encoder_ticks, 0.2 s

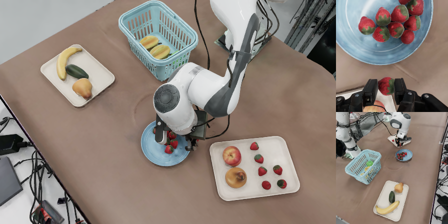R joints 22 27 -4 -105 15 118 56, 536 225 94, -27 12 -96, -70 -71 11, 27. Camera 839 410 966, -31 -34 -89, -74 67 0
2298,2358,1998,854,2216,3391,2683,27

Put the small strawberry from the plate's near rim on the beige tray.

2330,2279,2023,758,2195,3453,2636,0
